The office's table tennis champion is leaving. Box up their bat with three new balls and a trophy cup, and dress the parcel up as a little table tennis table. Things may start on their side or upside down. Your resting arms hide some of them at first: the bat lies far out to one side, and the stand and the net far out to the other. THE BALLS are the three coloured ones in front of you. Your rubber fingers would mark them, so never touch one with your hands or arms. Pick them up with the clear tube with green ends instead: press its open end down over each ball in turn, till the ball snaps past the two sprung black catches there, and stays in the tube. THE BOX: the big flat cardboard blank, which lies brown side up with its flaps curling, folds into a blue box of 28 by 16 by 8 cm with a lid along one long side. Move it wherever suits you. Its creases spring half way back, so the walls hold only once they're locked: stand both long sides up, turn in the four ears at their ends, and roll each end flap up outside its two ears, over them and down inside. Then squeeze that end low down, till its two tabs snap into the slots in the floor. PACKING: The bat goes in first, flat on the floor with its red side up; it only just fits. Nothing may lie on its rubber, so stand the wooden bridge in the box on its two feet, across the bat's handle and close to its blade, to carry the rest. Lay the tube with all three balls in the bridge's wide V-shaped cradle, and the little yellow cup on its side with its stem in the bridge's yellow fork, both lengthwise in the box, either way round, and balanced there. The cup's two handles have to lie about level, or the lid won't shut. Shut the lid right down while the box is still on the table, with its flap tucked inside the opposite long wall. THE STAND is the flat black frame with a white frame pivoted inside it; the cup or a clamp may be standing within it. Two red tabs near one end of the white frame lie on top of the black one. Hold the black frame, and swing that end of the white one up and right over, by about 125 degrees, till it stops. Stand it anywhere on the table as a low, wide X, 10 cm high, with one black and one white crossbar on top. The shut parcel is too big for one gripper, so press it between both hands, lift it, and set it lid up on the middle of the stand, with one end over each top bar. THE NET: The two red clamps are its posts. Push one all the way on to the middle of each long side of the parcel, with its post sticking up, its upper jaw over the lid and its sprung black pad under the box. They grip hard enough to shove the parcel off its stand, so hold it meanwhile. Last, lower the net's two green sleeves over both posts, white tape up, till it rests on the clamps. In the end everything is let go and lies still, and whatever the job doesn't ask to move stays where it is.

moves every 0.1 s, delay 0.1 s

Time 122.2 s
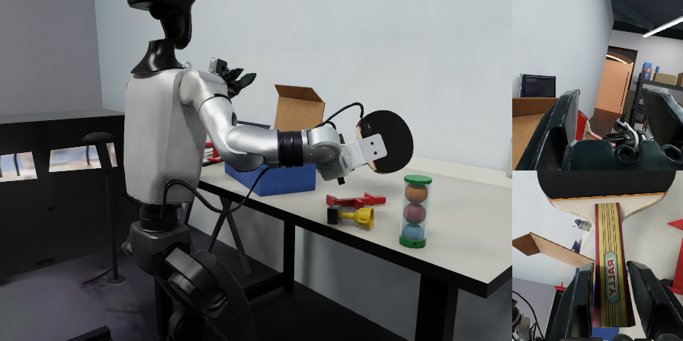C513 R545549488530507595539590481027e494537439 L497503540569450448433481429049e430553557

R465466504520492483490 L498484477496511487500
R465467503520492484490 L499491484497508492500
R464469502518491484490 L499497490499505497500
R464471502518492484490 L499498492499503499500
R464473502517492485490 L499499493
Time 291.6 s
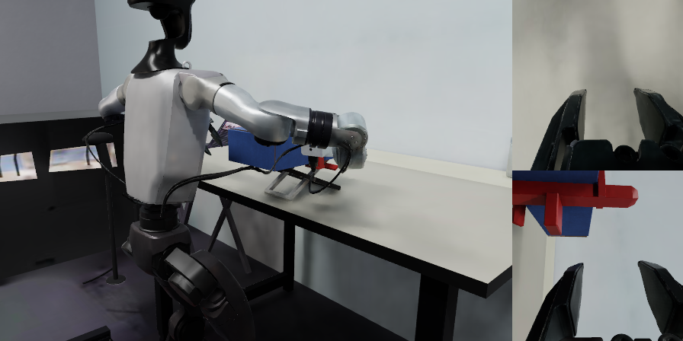C513 R551534493512488599489401490044e508524445 L469563573558581494425551459039e399529560

L482505526525498504505
Re500495499 L483504526525497505506
Re500495499 L483505526524497505500
L482505526524496506500
L482505526524496506500
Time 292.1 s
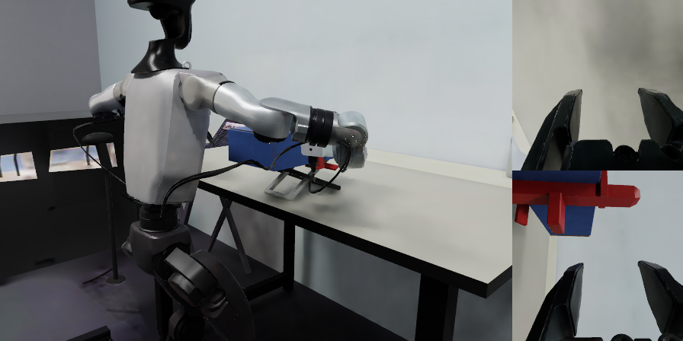C513 R551535493512489599490401491044e508523445 L462565583553582524422558476045e395527556

L482505525524496507500
L480506524524497507500
L478507523523498507506
L477507523523499508506
L476506522522500508506
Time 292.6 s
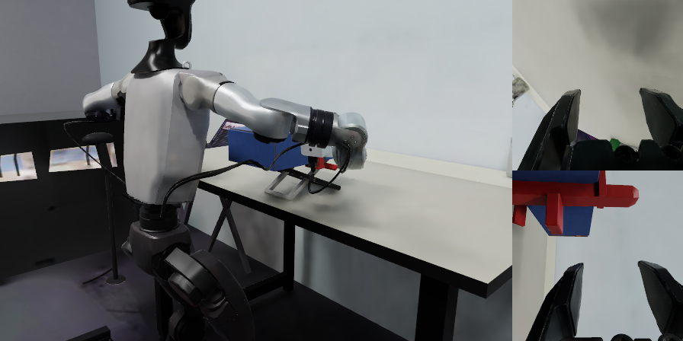C513 R551534493512488599490401490044e508523445 L455567593545572552418556494051e392526552

L473506522522501509500
L470506520521502509500
L469506520521504510500
L467506519521506510500
L466506519520507511500
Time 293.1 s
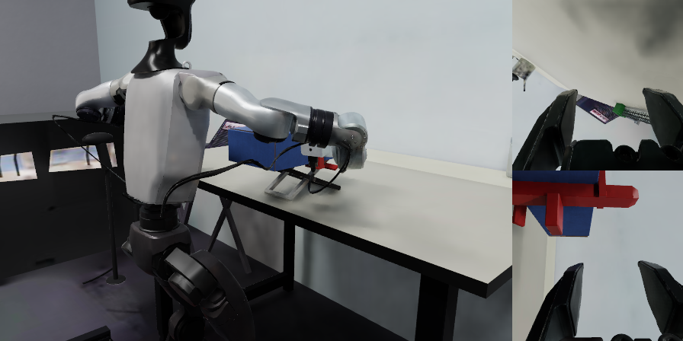C513 R551534493512488599490401490044e508523445 L446569600542559569413548512053e389526548

L463506517519508512500
L462506516519509512500
L459506515518510513500
L458506515518510514500
L469506509511507511500
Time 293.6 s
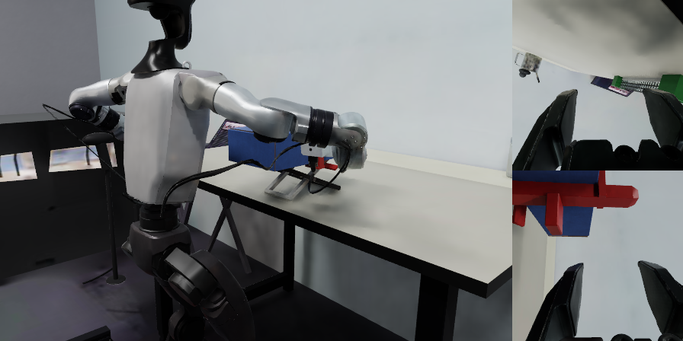C513 R551534493512488599489401490044e508523445 L431571608545543578411527537053e387525545

L471506507510506510500
L473505506510506509500
L470505508510506510500
L477505504506504508500e501497504
L479505503505503507500e501496506
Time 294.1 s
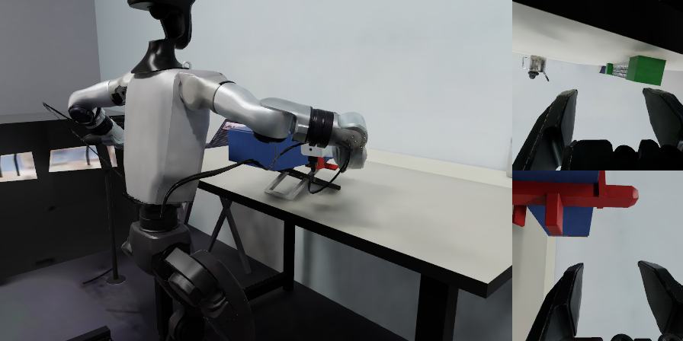C513 R551534493512488599489401490044e508523445 L423572612549537579413513548053e387526544

L481504502505503506500
L479504503505502506500
L481504502504502506500
L483504501503502506500
L483504501503501506500e502498505
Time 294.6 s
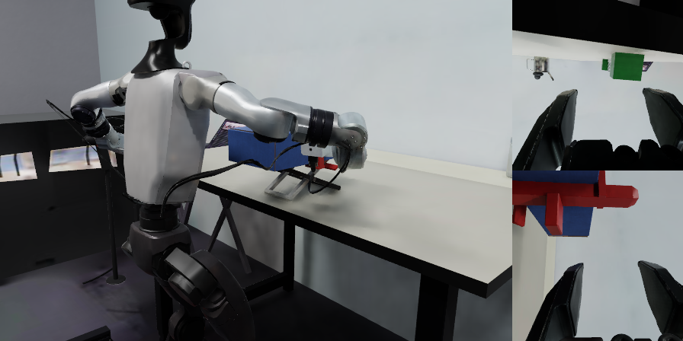C513 R551534493512488599489401490044e508523445 L419572613551533580414507551053e388527546

L483504501503501506500e502497506
L483504501503501505500
L485504500501500504500
L488503499500500504500
L490503498499499504500
